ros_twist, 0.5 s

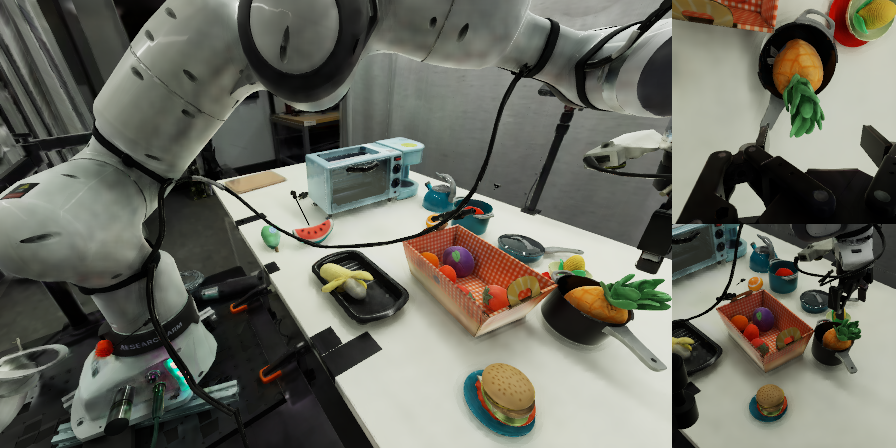R 676 -427 203, 9 -7 -99, 100 -3 10, 88. Camera 86 -451 473, 46 74 -49, 84 -54 -4

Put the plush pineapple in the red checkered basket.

twist: {linear: {x: 0.008, y: -0.010, z: -0.087}, angular: {x: 0.00, y: 0.00, z: 0.00}}
gripper: {position: 0.089}
